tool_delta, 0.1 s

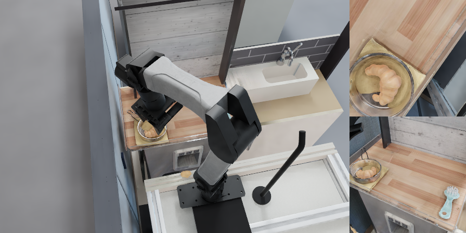R -63 767 435, 16 98 13, 72 -2 -70, 61. Camera 903, 1 85 52, 100 -1 0

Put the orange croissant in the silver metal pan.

R501499497501500500501
